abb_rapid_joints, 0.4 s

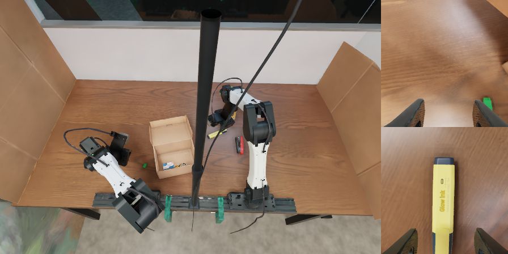R joints 14 125 94 -65 -14 -106, 372 -127 60, -14 22 -97, 89 46 -2, 46. L joints 46 51 31 -50 35 57, 185 317 129, 62 -17 -77, -26 -96 1, 39. Camera -198 18 945, 54 1 -84, 2 -100 1
T_ROB_R: MoveAbsJ [13.8,125.1,94.4,-64.9,-14.1,-105.7], vmax, fine, tool0;
T_ROB_R: g_MoveTo 45.9;
T_ROB_L: MoveAbsJ [45.8,50.6,30.5,-50.1,34.8,56.6], vmax, fine, tool0;
T_ROB_L: g_MoveTo 39.1;

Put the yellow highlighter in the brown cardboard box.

T_ROB_R: MoveAbsJ [15.1,127.3,87.0,-55.5,-14.4,-102.4], vmax, fine, tool0;
T_ROB_R: g_MoveTo 45.0;
T_ROB_L: g_MoveTo 38.4;
